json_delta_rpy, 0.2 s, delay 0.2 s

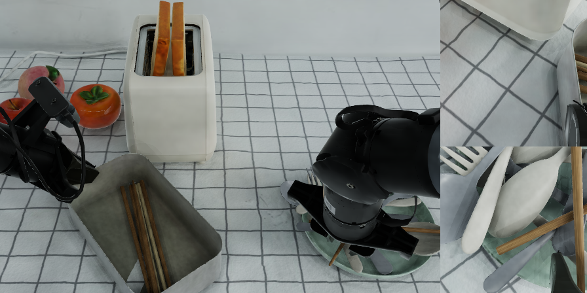R 352 -139 49, 28 -20 -94, -57 -82 0, 22. L 452 199 56, 41 -53 -74, -79 -61 1, 2. Camera 12 30 520, 73 -2 -68, -1 -100 2

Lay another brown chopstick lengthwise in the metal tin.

{"right": {"position": {"x": 0.1, "y": -0.1, "z": 2.2}, "grip": 0.00}, "left": {"grip": 0.00}}
